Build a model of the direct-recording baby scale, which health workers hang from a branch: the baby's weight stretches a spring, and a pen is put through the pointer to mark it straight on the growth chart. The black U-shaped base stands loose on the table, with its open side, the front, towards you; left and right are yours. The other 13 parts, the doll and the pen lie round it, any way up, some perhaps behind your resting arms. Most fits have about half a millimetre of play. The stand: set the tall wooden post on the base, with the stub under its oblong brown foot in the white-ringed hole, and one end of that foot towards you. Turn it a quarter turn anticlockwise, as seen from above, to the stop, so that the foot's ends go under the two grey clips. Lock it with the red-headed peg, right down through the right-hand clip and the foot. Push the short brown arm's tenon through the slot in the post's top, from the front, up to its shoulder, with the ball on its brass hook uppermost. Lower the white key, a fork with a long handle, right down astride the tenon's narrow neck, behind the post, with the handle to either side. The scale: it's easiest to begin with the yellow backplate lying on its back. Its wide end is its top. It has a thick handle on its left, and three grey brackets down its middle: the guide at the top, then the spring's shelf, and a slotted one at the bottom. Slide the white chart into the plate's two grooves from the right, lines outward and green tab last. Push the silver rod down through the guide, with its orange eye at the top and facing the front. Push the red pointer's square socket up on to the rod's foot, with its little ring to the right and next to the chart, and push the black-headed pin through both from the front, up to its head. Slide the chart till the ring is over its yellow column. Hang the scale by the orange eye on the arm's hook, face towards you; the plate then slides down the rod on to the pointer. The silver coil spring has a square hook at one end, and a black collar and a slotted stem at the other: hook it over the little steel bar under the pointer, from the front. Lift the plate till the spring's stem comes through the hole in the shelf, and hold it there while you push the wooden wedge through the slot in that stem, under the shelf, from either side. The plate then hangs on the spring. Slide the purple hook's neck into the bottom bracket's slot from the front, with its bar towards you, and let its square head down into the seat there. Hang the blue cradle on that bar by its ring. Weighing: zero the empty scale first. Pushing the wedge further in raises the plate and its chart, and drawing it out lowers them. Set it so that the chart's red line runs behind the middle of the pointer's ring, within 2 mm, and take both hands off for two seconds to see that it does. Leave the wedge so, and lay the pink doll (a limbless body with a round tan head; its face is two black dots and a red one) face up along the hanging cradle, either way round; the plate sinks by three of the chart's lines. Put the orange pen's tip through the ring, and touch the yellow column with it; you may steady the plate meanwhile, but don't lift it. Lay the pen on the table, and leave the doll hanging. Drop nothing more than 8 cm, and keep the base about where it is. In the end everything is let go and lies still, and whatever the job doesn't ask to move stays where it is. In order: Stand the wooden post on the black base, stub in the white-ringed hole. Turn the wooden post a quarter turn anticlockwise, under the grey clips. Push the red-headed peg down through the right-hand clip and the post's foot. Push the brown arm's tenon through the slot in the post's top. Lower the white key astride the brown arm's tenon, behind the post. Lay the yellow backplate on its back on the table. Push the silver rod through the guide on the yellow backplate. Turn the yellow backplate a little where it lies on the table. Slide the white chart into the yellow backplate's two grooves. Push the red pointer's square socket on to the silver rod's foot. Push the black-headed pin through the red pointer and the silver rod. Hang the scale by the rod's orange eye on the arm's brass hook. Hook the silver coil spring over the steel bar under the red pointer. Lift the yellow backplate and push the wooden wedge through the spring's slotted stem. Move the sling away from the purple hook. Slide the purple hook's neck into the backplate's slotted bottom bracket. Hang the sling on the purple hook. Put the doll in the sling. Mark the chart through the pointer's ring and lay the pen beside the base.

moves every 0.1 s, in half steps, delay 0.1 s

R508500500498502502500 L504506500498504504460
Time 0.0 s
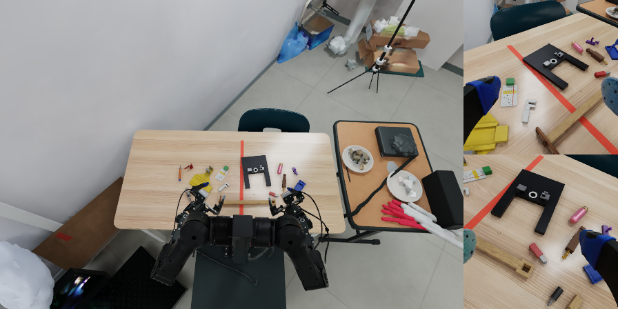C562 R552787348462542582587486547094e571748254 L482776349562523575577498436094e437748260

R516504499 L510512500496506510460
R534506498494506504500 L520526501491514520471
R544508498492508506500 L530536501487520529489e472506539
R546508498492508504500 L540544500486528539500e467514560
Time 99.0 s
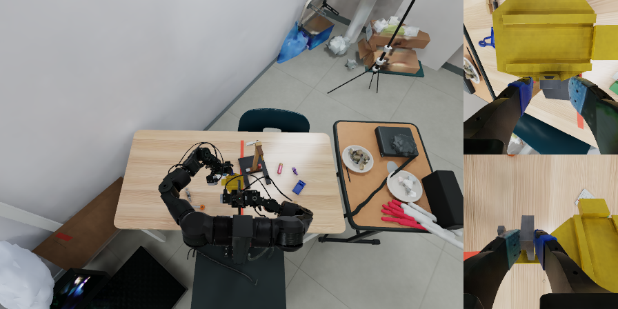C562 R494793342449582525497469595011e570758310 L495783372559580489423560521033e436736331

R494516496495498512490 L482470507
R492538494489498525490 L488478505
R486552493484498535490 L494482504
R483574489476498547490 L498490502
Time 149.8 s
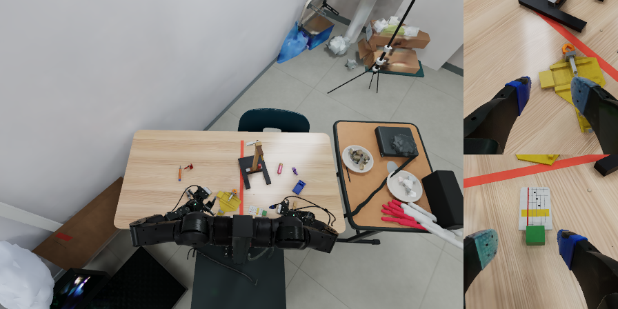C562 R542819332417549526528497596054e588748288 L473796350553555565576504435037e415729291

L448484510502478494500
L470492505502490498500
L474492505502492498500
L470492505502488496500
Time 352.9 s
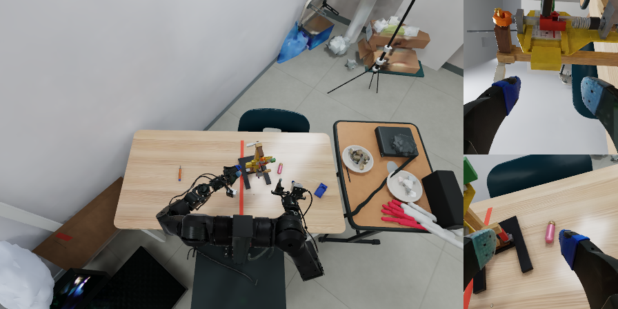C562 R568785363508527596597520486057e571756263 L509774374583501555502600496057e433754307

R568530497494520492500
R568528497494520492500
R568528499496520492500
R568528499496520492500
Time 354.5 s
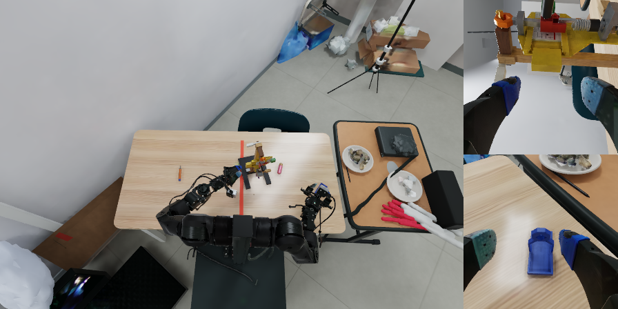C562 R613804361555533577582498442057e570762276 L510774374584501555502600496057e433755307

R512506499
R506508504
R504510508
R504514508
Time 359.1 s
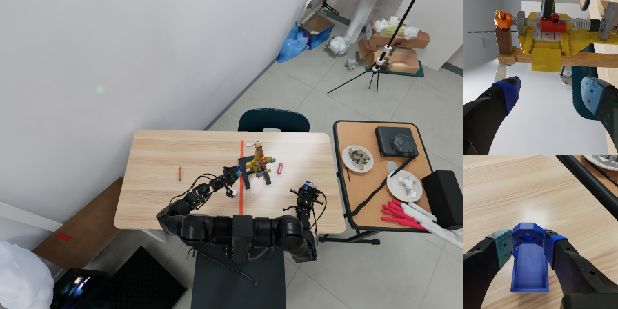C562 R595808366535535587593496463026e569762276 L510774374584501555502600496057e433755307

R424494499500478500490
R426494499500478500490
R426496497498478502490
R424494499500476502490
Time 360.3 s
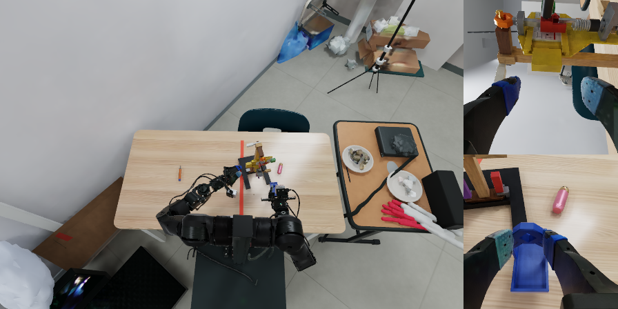C562 R548807365490538592599496513026e567762272 L510774374584501555502600496057e433755307

R434494501500480502490
R446492502500484500490e486508503
R456494502500486500490e486506503
R470492503502492502490
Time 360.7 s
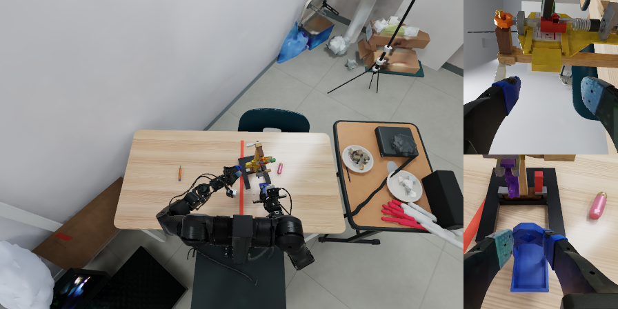C562 R538807364480539590597497523026e565763273 L510774374584501555502600496057e433755307

R487494513
R493496520
R497498522
R499500512
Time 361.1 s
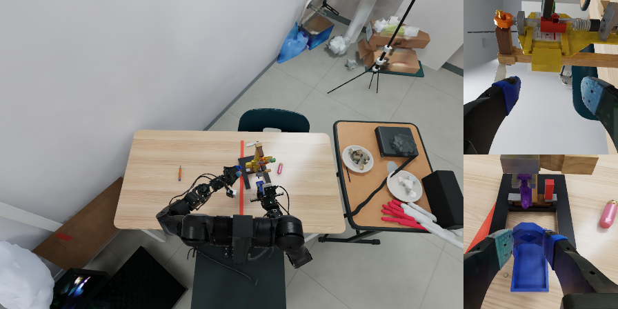C562 R536806368479538590597496524026e564764275 L510774374584501555502600496057e433755307

R496500510
R497502512
R497500516
R497500516
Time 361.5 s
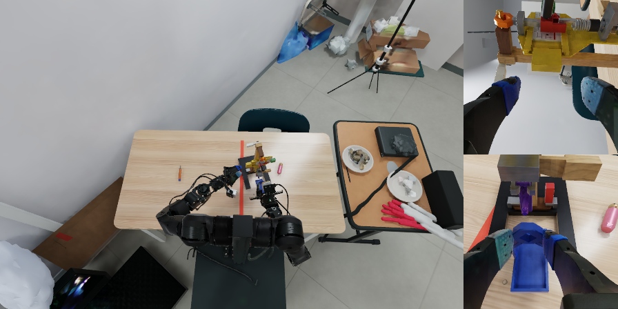C562 R535806370479538590597497524026e563765277 L510774374584501555502600496057e433755307

R499498512
R500498506
hold
hold
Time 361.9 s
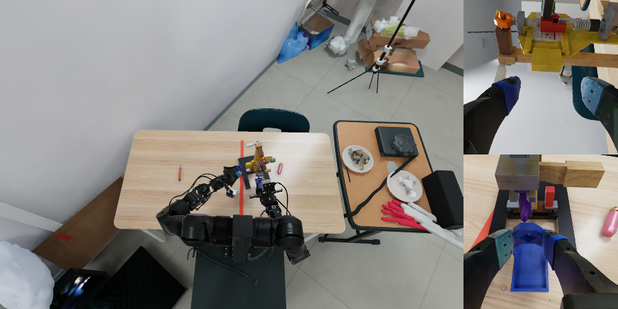C562 R535806371479538590597496524026e563766278 L510774374584501555502600496057e433755307

hold
R496500504500498502490
R492502506
R490502508500498504490
R488502509498496506490
R494500506
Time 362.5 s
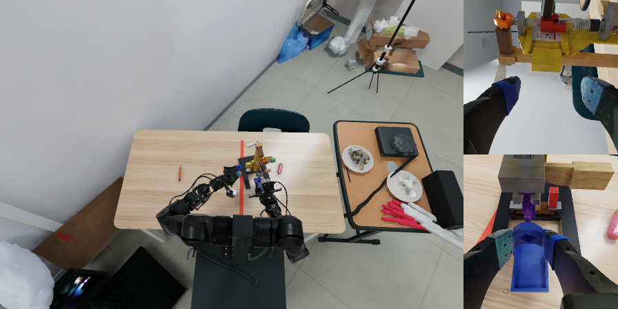C562 R533807372476538589596499527026e562766279 L510774374584501555502600496057e433755307

hold
hold
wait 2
R498500504
R498500510
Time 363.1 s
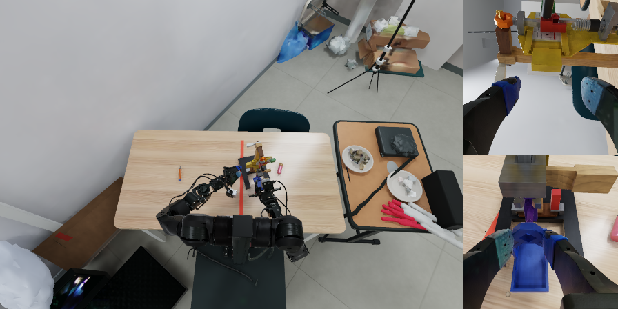C562 R533807373475538589596499527026e562766281 L510774374584501555502600496057e433755307

R497500514
R497500514
R497502512
R497502512
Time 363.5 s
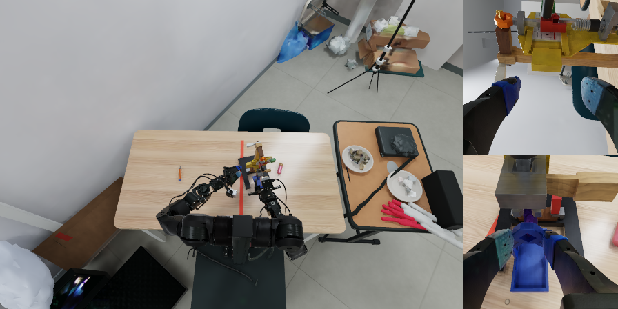C562 R532807376475538589596500527026e561767283 L510774374584501555502600496057e433755307

R497500512
R497500512
R497504512
R496508510
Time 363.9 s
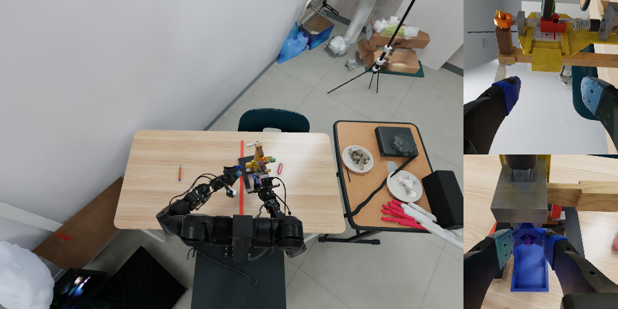C562 R532807378475538589596500527026e560767284 L510774374584501555502600496057e433755307

R498504504
hold
hold
hold
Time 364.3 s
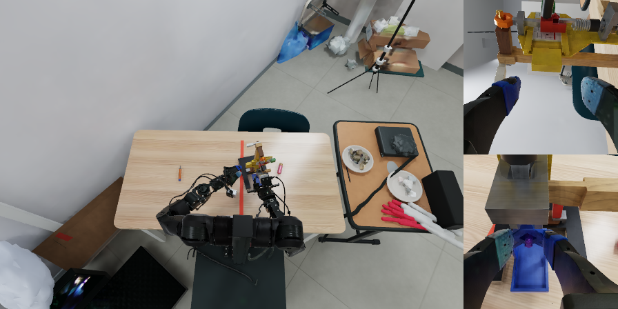C562 R531808378475538589596500527026e560767285 L510774374584501555502600496057e433755307

R500502502
R500504500
R500504500
hold
hold
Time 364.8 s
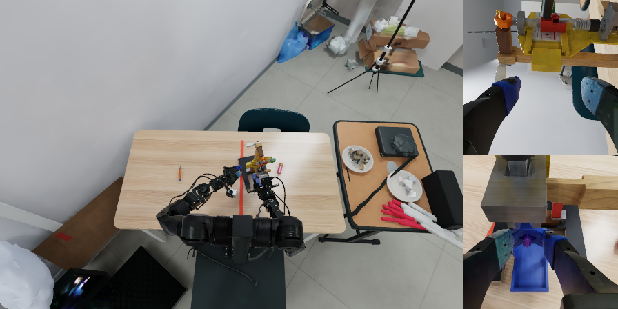C562 R531809378475538589596500527026e560767286 L510774374584501555502600496057e433755307

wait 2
R500500500502500500514
R500500500502500500512
R500502500500500500509
hold
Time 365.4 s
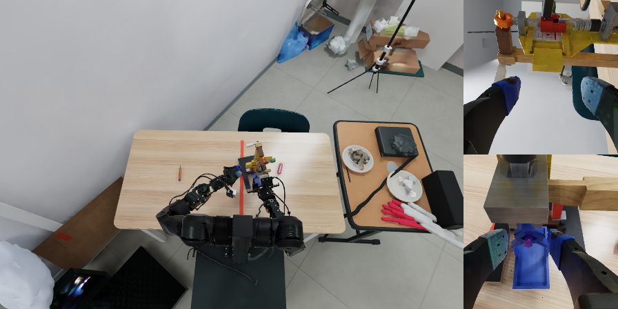C562 R531809378475537589596500527036e560767285 L510774374584501555502600496057e433755307

hold
hold
R507488476
R512480455
R516482449
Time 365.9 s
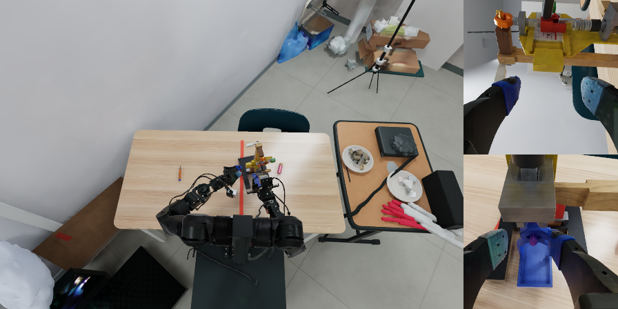C562 R531807374473537589596500528036e561767283 L510774374584501555502600496057e433755307

R515488473
R513488481
R513488477
R513490475
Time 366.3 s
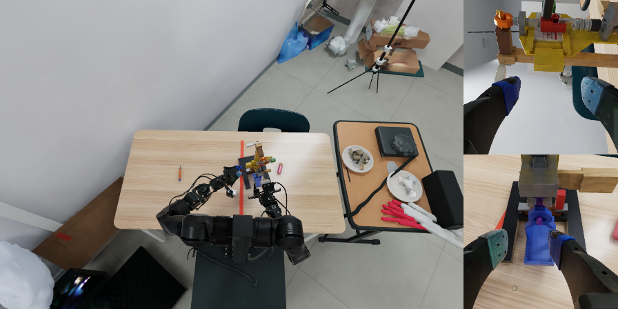C562 R532804368473537589596500529036e564765276 L510774374584501555502600496057e433755307

R513490481
R513492485
R511494487
R509494488
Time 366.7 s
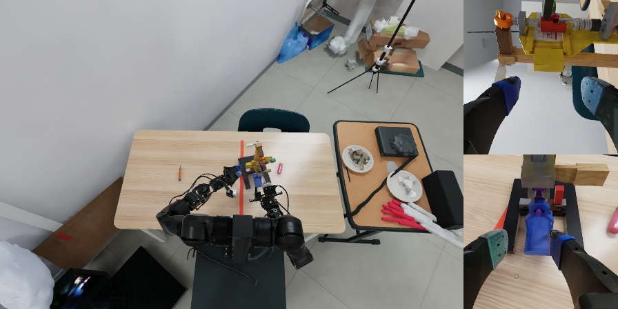C562 R533803365473537589596500529036e565763273 L510774374584501555502600496057e433755307

R511492487
R511492487
R510494494
R506496500
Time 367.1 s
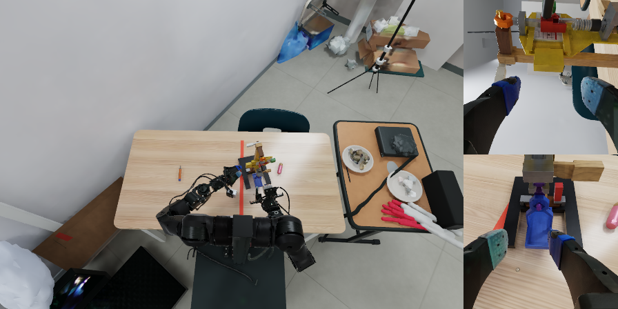C562 R534802363473537589596500529036e566762271 L510774374584501555502600496057e433755307

R506498502
R506498502
R506498502
R506498502
R506500500
R504500500
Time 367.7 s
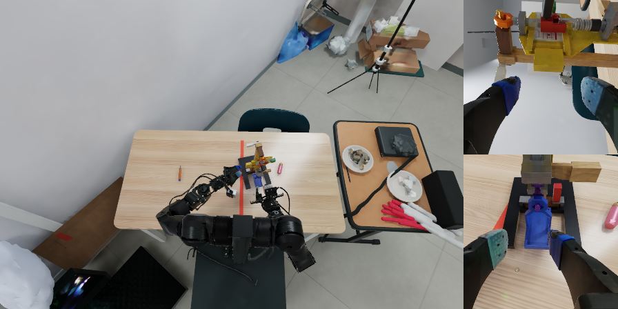C562 R534802363474537589596500528036e566762271 L510774374584501555502600496057e433755307

hold
hold
hold
hold
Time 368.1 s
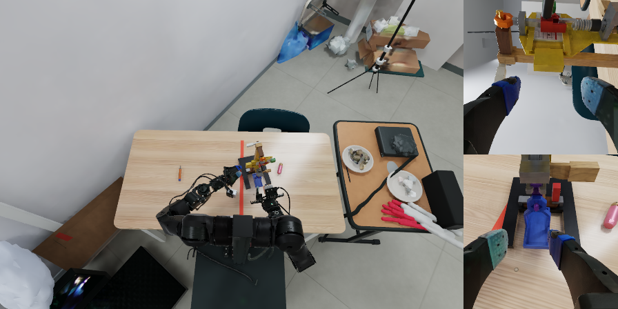C562 R535802363474537589596500528036e566762271 L510774374584501555502600496057e433755307

hold
hold
hold
hold
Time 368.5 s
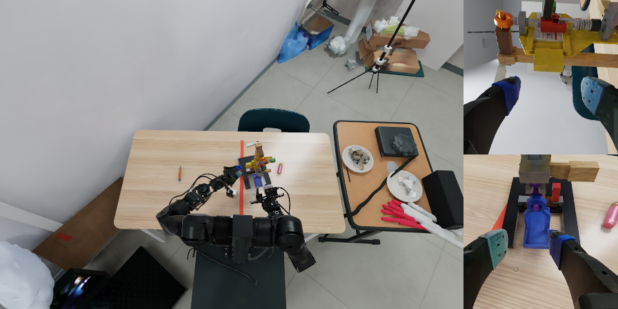C562 R535802363474537589596500528036e566762271 L510774374584501555502600496057e433755307

hold
hold
hold
hold
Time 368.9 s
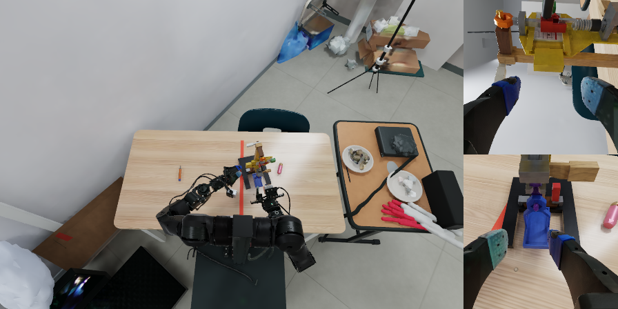C562 R535802363474537589596500528036e566762271 L510774374584501555502600496057e433755307

hold
hold
hold
hold
